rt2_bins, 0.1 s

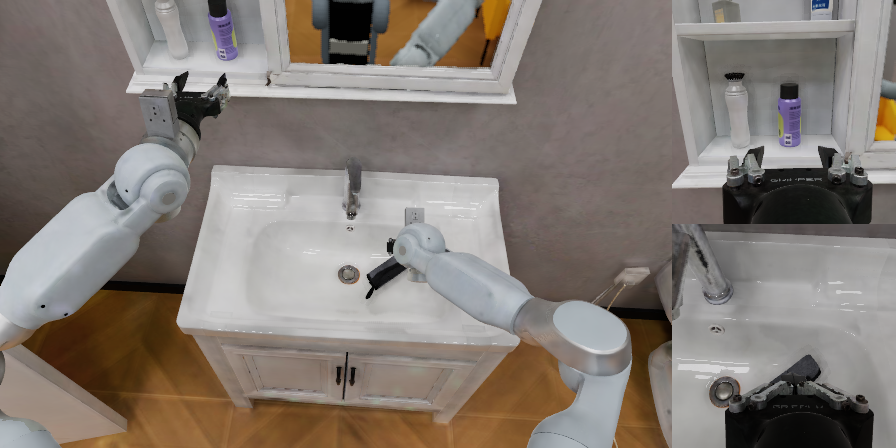R 716 -153 -6, 54 2 -84, 4 -100 0, 0. L 742 251 491, 98 0 -18, 0 -100 -1, 65. Camera 38 -25 1051, 57 3 -82, 6 -100 0

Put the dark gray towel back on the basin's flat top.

0 123 135 124 131 128 113 152 128 128 128 128 128 128 87
